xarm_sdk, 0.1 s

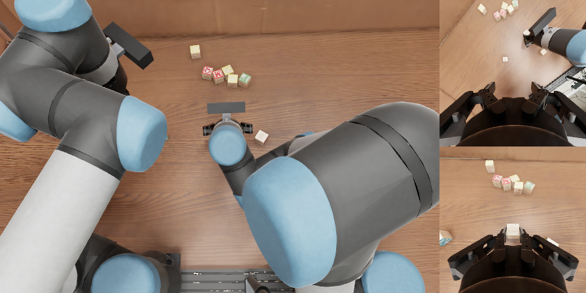R 413 51 53, 54 0 -84, 1 -100 1, 28. L 325 250 331, 0 0 -100, -68 -74 0, 85. Camera 24 40 916, 35 4 -93, -1 -100 -4
right.set_servo_cartesian([413.4, 50.9, 52.9, 179.3, -32.5, 1.1])
right.set_gripper_position(278)
left.set_servo_cartesian([324.9, 250.4, 331.0, 180.0, -0.2, -42.5])
left.set_gripper_position(850)

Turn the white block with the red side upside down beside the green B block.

right.set_servo_cartesian([394.8, 46.4, 67.1, 179.9, -15.2, 0.5])
right.set_gripper_position(2)
